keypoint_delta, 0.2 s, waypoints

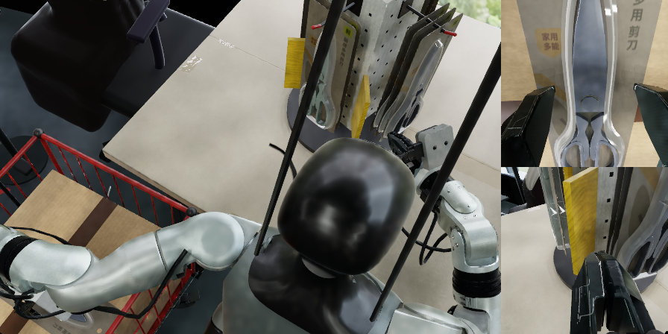R 237 700 479, -42 18 89, 91 2 42, 0. L -347 876 263, 1 100 -1, -50 0 -86, 59. Camera 870, 0 86 52, 100 0 0

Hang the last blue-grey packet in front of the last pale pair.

R500500500 L500507500499501500503499509
